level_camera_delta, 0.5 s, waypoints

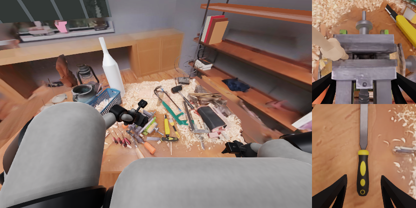R 351 578 184, -51 86 2, 3 0 100, 49. L -86 576 421, 34 82 46, 81 -1 -58, 74. Base. Camera 677, 0 72 69, 100 0 0

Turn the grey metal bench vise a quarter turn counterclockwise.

R500500500500500500501 L513481505504467498459 B500500500
